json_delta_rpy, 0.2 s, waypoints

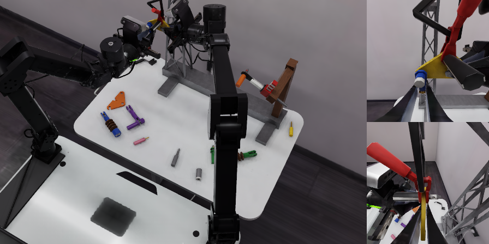R 418 107 354, 6 96 -28, 100 -6 0, 6. L 416 158 321, 100 -8 1, -8 -100 3, 15. Camera -399 -397 1233, 51 27 -82, 48 -88 0

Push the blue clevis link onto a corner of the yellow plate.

{"right": {"position": {"x": 0.8, "y": -0.5, "z": 0.7}, "rotation": {"roll": 0.0, "pitch": 0.0, "yaw": -0.1}, "grip": 0.00}, "left": {"position": {"x": -0.2, "y": 0.1, "z": -3.4}, "rotation": {"roll": 0.1, "pitch": 0.2, "yaw": 0.0}, "grip": 0.34}}
